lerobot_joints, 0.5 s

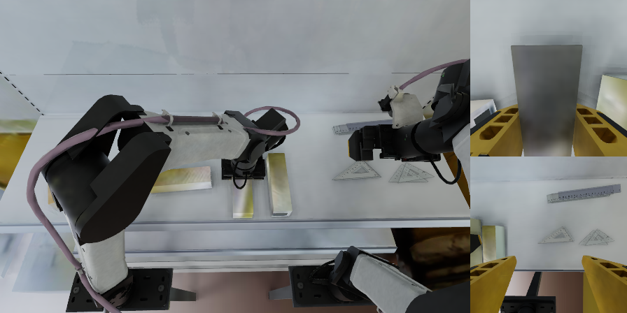R joints -25 68 58 -59 -10 -23, 249 -318 169, 41 0 -91, 0 -100 0, 93. L joints -49 112 71 -41 -10 -48, 272 -31 18, 23 1 -97, 0 -100 -1, 47. Camera -28 -2 620, 50 -2 -87, -2 -100 1
{"right_j1.pos": -25.5, "right_j2.pos": 67.7, "right_j3.pos": 58.5, "right_j4.pos": -58.9, "right_j5.pos": -10.0, "right_j6.pos": -23.3, "right_grip.pos": 99, "left_j1.pos": -48.9, "left_j2.pos": 112.4, "left_j3.pos": 71.5, "left_j4.pos": -41.0, "left_j5.pos": -9.7, "left_j6.pos": -48.1, "left_grip.pos": 50}

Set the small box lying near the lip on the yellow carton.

{"right_j1.pos": -23.9, "right_j2.pos": 67.1, "right_j3.pos": 58.0, "right_j4.pos": -58.9, "right_j5.pos": -10.0, "right_j6.pos": -23.2, "right_grip.pos": 100, "left_j1.pos": -48.9, "left_j2.pos": 111.6, "left_j3.pos": 71.5, "left_j4.pos": -41.1, "left_j5.pos": -9.7, "left_j6.pos": -48.1, "left_grip.pos": 75}
